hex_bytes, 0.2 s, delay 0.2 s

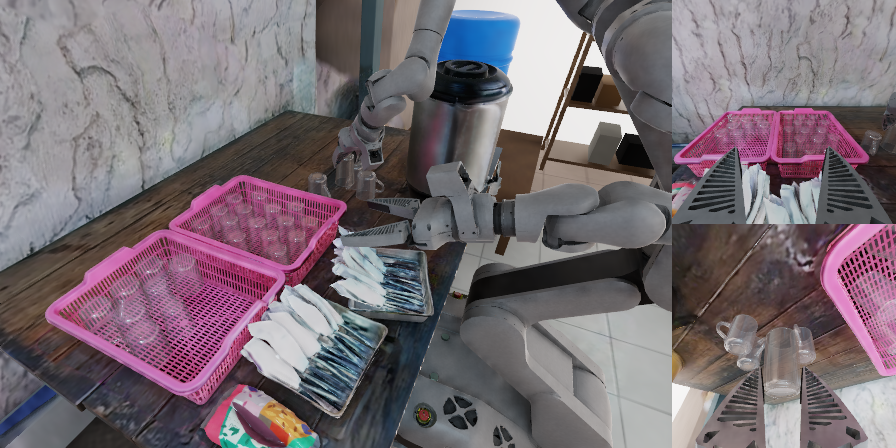R 28 504 980, -23 76 60, -93 0 -36, 56. L 46 412 556, -86 32 40, 43 1 90, 119. Camera 681, 0 60 80, 100 0 0

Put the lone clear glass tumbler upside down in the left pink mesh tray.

8F17EE93580780580097A800800800800800800027
